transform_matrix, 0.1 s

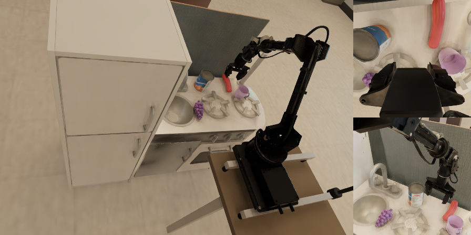R 380 -92 116, -5 7 -100, -7 -100 -6, 52. Camera -195 502 700, 49 -39 -78, -21 -92 32
matrix: 0.997 -0.069 -0.047 0.380 -0.066 -0.996 0.067 -0.092 -0.051 -0.064 -0.997 0.116; gripper: 0.052

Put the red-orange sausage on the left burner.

matrix: 0.996 -0.080 -0.040 0.395 -0.077 -0.996 0.054 -0.113 -0.044 -0.051 -0.998 0.105
